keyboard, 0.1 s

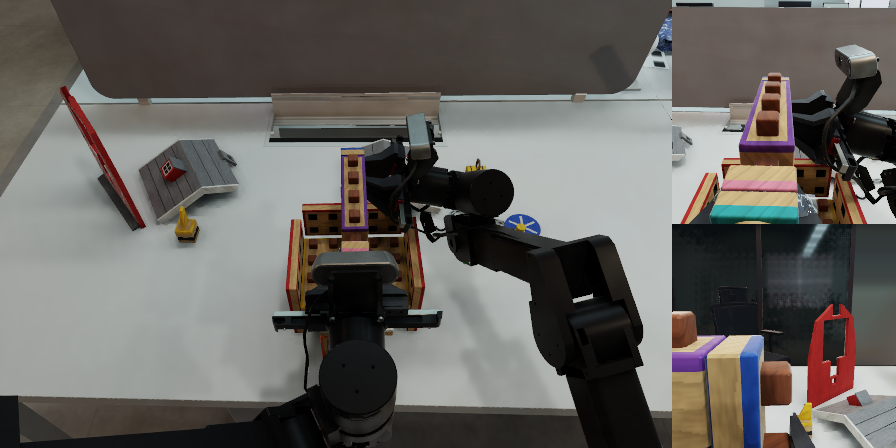R 3 490 507, -97 -26 1, 0 1 100, 27. L 6 460 330, 1 -1 100, 100 0 -1, 31. Camera 701, -3 77 64, 100 3 0

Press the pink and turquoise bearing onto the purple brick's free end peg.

R> x27 L> f2 w3 i1 x31
